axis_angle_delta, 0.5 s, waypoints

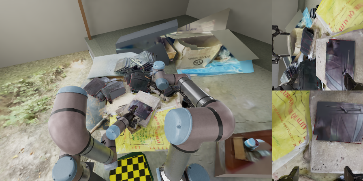R 588 -171 212, 9 -5 -99, 46 89 0, 87. L 422 -7 170, 81 -41 -42, -37 20 -91, 88. Camera -101 -26 963, 69 2 -73, 4 -100 1

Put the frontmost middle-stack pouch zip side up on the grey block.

done
